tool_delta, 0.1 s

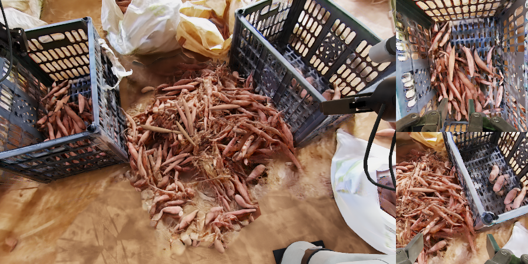R 302 411 254, -11 87 47, 98 2 18, 88. L -519 449 443, -2 100 2, 99 2 15, 32. Camera 801, -3 91 42, 100 3 0

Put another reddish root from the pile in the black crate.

L479543496495500499499
